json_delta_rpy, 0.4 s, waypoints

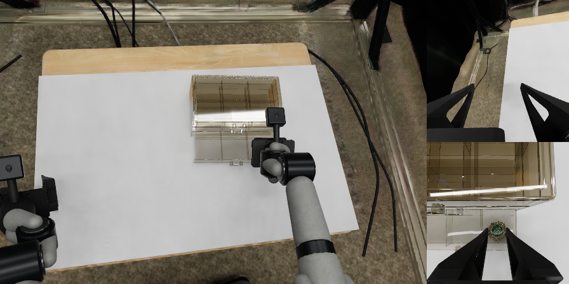R 564 -271 39, 48 -12 -87, -24 -97 1, 34. L 589 293 127, 74 15 -66, -1 -97 -23, 89. Base. Camera 336 53 873, 30 -22 -93, -29 -95 13

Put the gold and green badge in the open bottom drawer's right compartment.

{"right": {"position": {"x": 1.3, "y": -0.4, "z": -9.2}, "rotation": {"roll": -0.1, "pitch": -0.4, "yaw": 0.2}, "grip": 0.26}, "left": {"position": {"x": 0.0, "y": 0.1, "z": 0.0}}, "base": {"forward": -0.1, "left": 0.0, "turn_left": 0.0}}
